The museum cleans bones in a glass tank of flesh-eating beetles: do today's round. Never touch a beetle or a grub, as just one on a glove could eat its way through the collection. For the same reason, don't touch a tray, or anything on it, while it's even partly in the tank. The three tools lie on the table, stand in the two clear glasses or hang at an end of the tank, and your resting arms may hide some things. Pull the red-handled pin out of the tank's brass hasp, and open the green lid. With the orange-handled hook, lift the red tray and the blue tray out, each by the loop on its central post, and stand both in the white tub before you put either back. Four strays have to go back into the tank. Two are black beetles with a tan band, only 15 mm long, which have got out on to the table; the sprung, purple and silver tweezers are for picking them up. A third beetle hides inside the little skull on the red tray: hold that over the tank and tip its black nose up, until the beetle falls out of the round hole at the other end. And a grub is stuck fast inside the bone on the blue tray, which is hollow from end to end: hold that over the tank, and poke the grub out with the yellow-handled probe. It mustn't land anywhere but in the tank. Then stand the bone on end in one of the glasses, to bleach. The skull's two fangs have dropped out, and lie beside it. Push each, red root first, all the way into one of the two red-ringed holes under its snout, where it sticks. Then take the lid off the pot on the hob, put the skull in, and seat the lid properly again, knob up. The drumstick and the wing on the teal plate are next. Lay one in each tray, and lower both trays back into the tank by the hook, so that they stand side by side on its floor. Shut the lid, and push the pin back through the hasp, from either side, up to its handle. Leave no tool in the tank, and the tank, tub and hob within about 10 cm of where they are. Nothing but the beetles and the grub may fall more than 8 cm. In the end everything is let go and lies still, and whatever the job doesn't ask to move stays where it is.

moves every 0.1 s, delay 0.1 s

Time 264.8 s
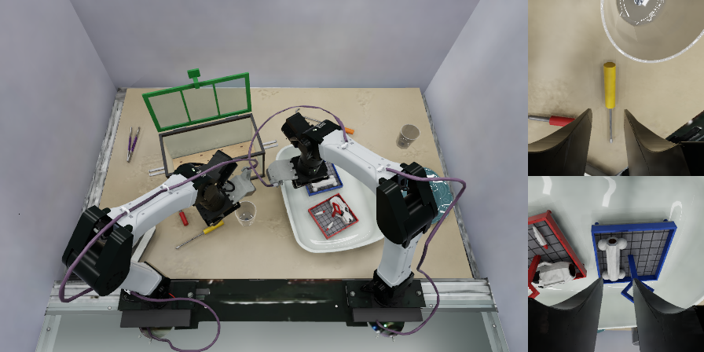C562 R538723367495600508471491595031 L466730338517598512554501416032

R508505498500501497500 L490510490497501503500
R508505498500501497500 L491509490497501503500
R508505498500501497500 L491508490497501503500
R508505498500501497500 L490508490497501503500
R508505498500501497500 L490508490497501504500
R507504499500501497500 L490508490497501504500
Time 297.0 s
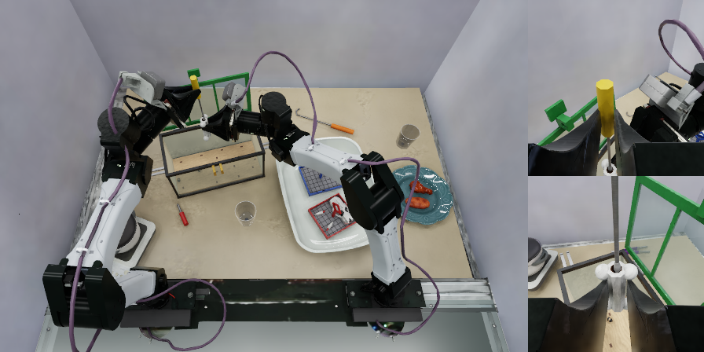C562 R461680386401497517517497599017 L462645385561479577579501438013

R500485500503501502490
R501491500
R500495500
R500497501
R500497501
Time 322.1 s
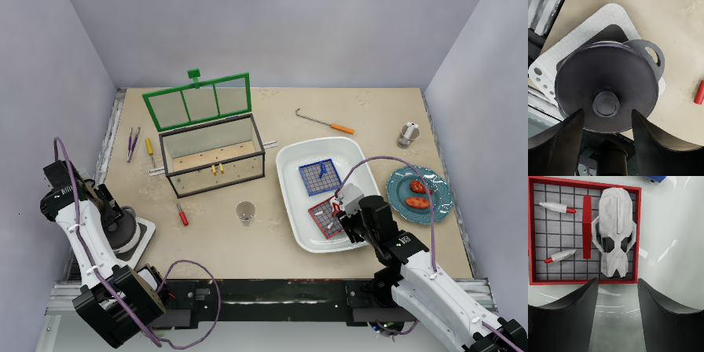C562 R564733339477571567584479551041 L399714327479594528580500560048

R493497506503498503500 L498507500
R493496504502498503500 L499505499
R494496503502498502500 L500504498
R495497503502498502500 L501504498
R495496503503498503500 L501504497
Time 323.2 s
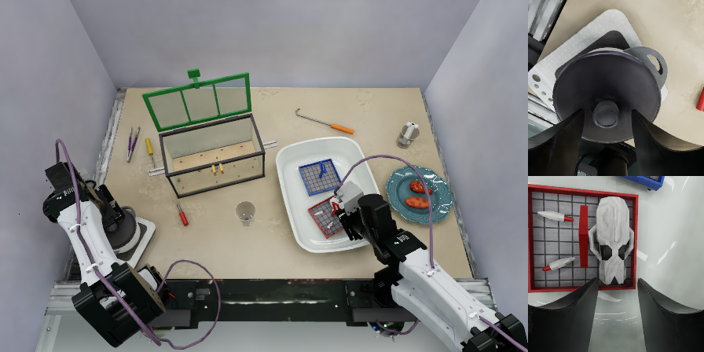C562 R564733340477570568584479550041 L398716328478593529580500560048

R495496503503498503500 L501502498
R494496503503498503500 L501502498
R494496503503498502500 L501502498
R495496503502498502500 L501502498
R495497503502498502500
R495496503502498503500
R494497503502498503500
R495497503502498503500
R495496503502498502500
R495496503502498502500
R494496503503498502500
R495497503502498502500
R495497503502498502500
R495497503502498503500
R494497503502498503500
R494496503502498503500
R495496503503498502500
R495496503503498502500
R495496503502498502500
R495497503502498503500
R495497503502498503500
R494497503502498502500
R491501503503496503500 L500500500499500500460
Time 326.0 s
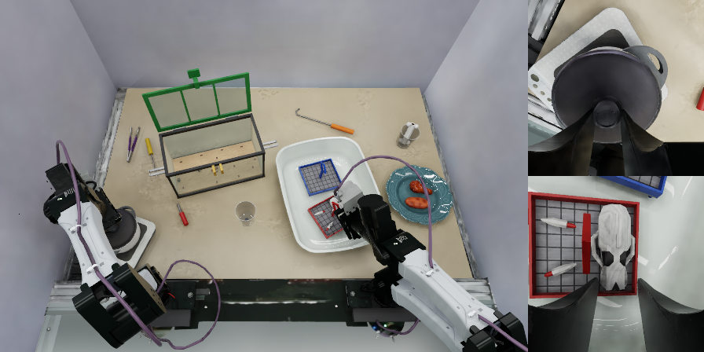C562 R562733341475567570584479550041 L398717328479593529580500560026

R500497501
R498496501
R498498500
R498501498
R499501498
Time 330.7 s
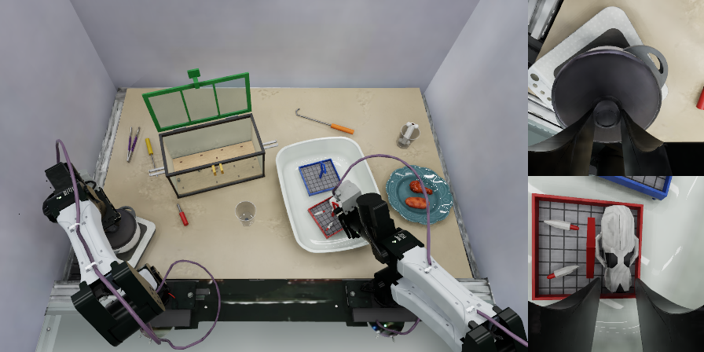C562 R561734342475569568583480551035 L398717328479594528580500560026

R498497504
R498496504
R498497503
R498497503
R498497503
R498497503
R498497503
R498497503
R498497503
R498497503
R498497503
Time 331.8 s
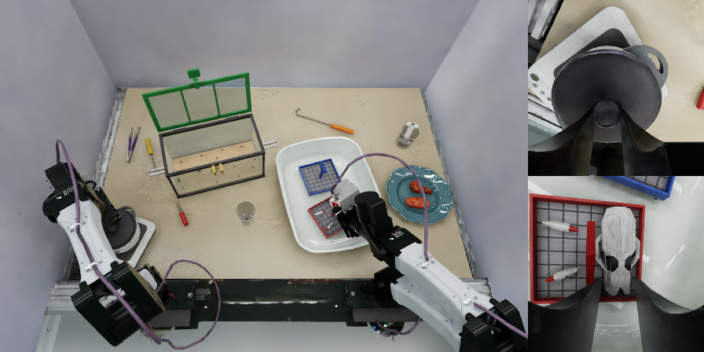C562 R561734342475570567583480552035 L398717328479594528580500560026

R499498503
R500499502
hold
hold
hold
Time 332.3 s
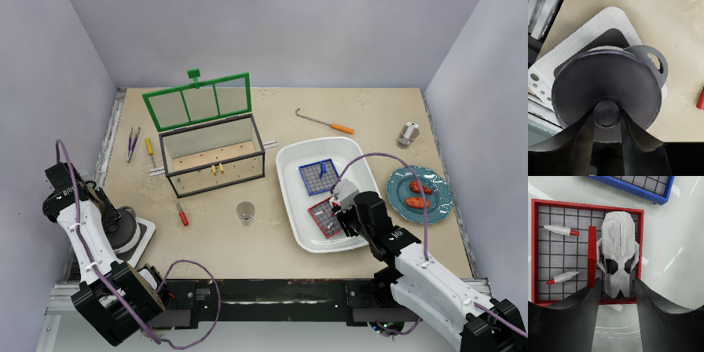C562 R561734343475568568583479552035 L398717328479594528580500560026

R500500500500500501464
R500500500500500501464
R500500500500500501475
R500500500500500501476
R500500500500500501476
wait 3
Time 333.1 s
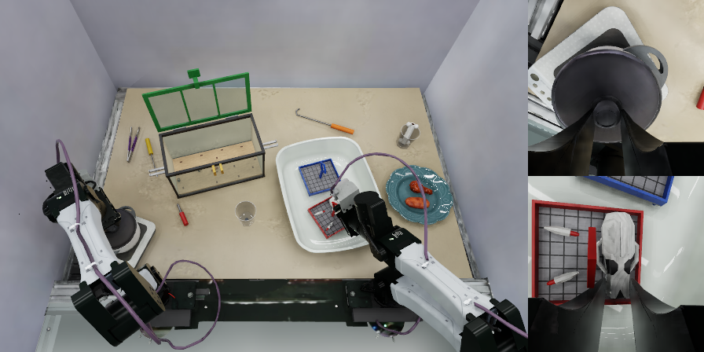C562 R561733343475568569583479552024 L398717328479594528580500560026

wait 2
R501496499 L501493499
R502490499499500499490 L501486499
R505484501501499499490 L501478499
R507480502502498499490 L499472502
R510482502503498500490 L499475502
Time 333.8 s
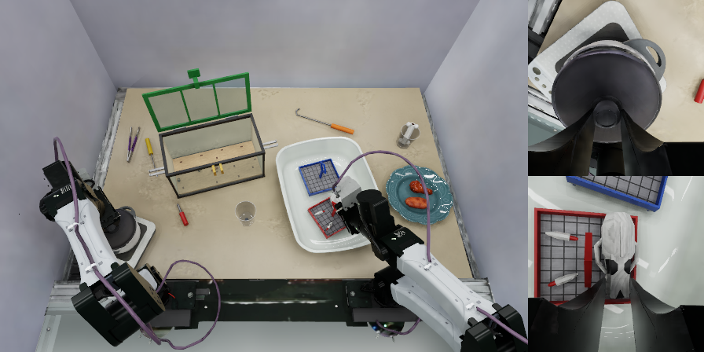C562 R561730344474566571584479550024 L399713327480594527580500560026

R510485500503497500490 L499479501
R505493497501497500490 L500488501
R501498495498497500490 L499493502
R498501495497497499490 L498496502
R499503495496498499490 L498497503
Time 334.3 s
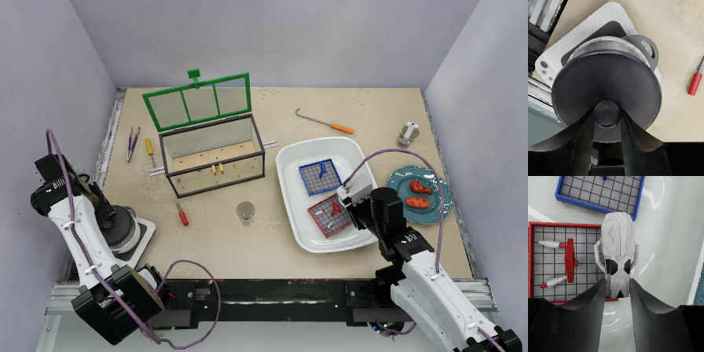C562 R564724346473560575586479547024 L399708327481594526580500560026

R499502496497498498490 L497496504
R499502496497498498490 L496496505502500502490
R499502497497498498490 L496496505502500502490
R500502497497498498490 L496496505502500502490
R500502497498499498490 L497496505503500502490
R500501497498498499490 L496496505503500502490
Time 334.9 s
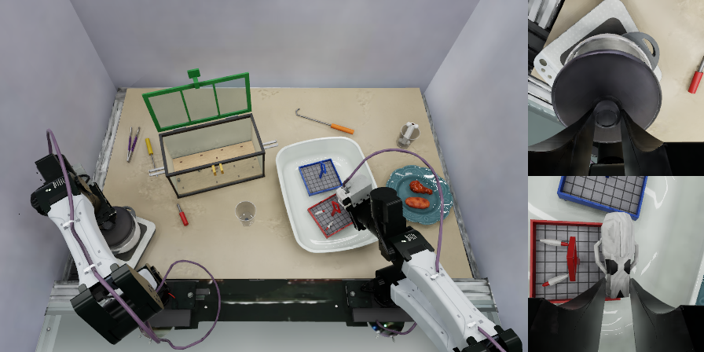C562 R564724346472561574585480548024 L399708327481595525580500560026

R500501497 L497496505503500502490
R500501497 L497496505503500502490
R500501497498498498490 L497496505503500502490
R500501497498498498490 L497496505503500502490
R500501497498498498490 L497496505503500502490
R503483501500498497490 L493493519505502504490
R506466505503497496490 L491491533507503506490
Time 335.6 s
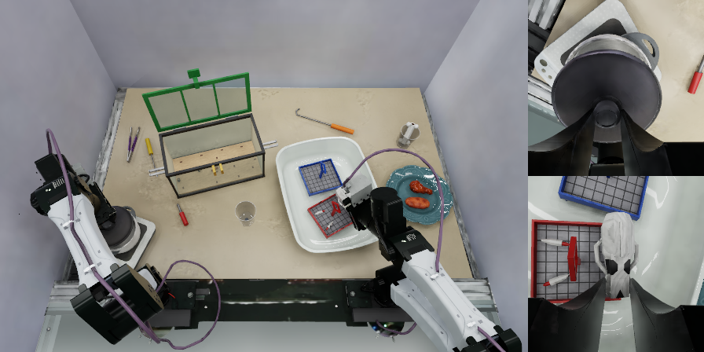C562 R564724346472561574585480548024 L399708327481595526580500560026

R510449509503496496490 L492492553507509505490
R512444509501495496490 L494496566505515503490
R512446506497494495490 L493500579503518501490
R510450504494493495490 L492502587503520501490
R501455505493490496490 L493508586503520502490
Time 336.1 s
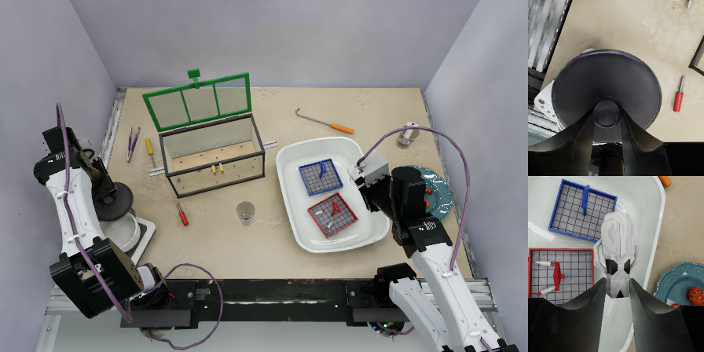C562 R568701353474554580585475545024 L397706347483593532587500549026

R494458507493488497490 L495514580503519501490
R476468512494485498490 L500528553501515500490
R463476517496485498490 L503538530499511499490
R446492520496482498490 L505538513499508499490
R432501522497479498490 L506536506499506499490
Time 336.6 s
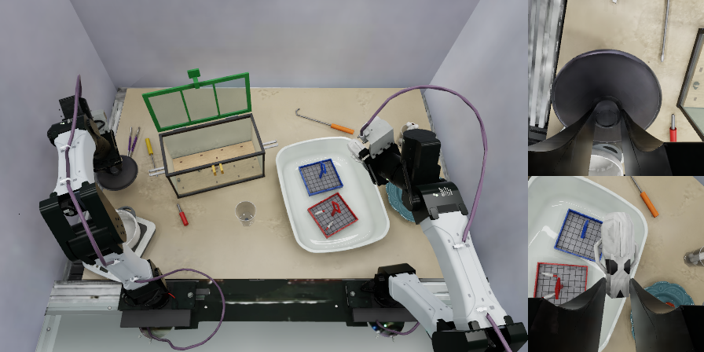C562 R563683361465556575579475556024 L394713370488593534594500533026

R425505526499477498490 L506537504499505499490
R421502531502475499490 L506538503499505499490
R419499535504476500490 L506538502500504499490
R417498535505475500490 L506537502500504499490
R415498533505475501490 L506536502500504499490
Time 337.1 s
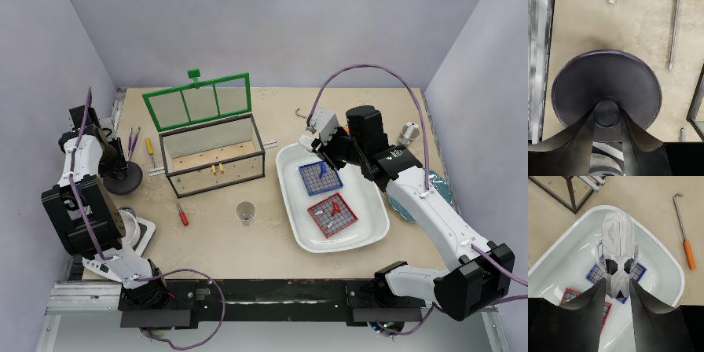C562 R535688371447562558558477578024 L394724370489594533595500531026

R414498531505474501490 L506535502500503499490
R417502527503474500490 L506536501500503499490
R420506522501473499490 L506536499500503499490
R429508516500475498490 L506534499500503499490
R439509510499478498490 L506531499500503499490
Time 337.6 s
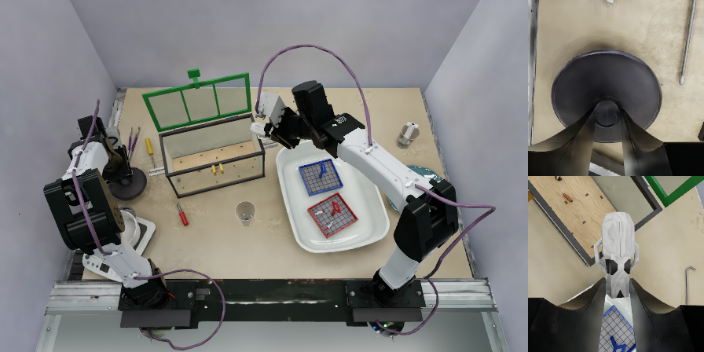C562 R504690385432560543535475590024 L394734371489594533595500531026

R457510501498482497490 L503519500
R469508495498486497490 L499509499499501499490
R482507490497489497490 L500504498
R489506488497492497490 L502504498
R496512489495495498490 L502504499
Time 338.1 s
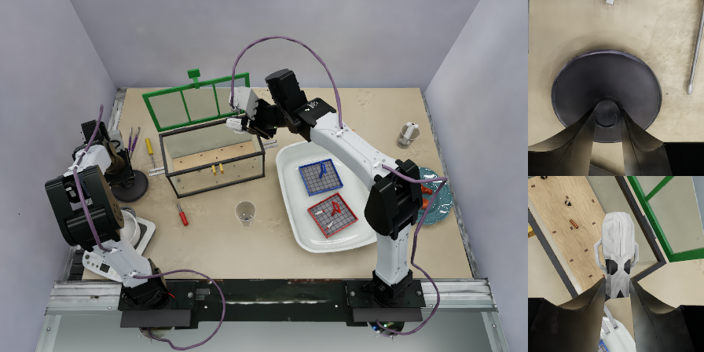C562 R490691391427560533521474594024 L394738371489594534595500531026

R500520490494498498490 L502504499
R500520491494498498490 L502504499
R500520491494498498490 L502504499
R498514492495498499490 L502504499
R497513492495498499490 L502503499
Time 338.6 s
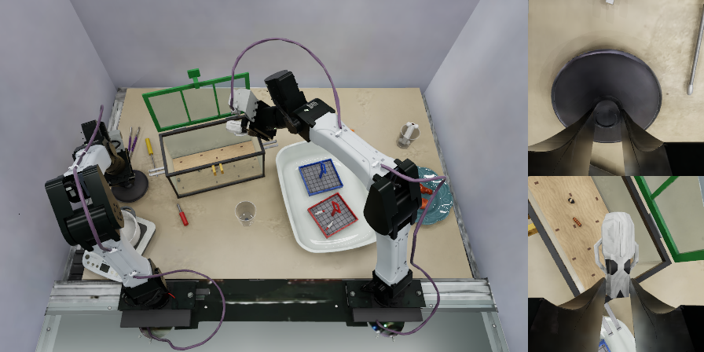C562 R490692390427561531520475595024 L394738371489594533595500531026

R497513492495498499490 L502502499
R497513492496498499490
R497512492496498499490
R497513492496498499490
R498512493496498499490
R498513493496498499490
R498512493496498499490
R498512492496498499490
R498512492496498499490
R495504490501496495490 L500500499499501500521
R493496488506494491490 L500500499499500500521
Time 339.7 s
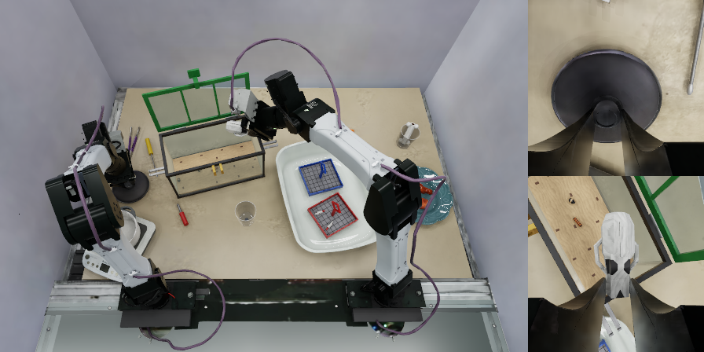C562 R490692390427561531520476595024 L394739371490594533596500530026

R494494489511493485490 L500500499500500500520
R493492489516492481490
R496497491519493476490
R501504493520494473490
R504506495520495471490
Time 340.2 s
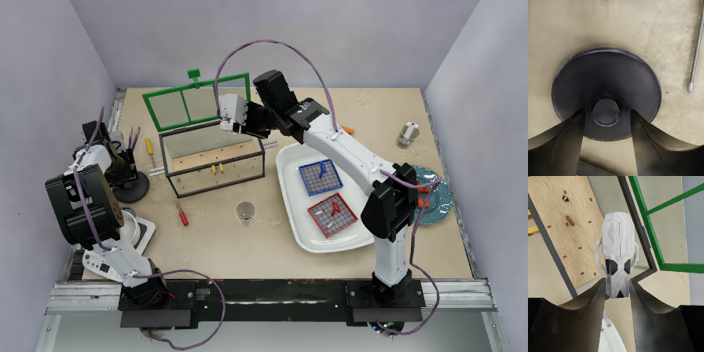C562 R487687388432564537510458590024 L394739371490594532596500529045

R505504497521496471490
R505501498522496470490
R505500499523496470490
R504503499523495470490
R505508500522495469490
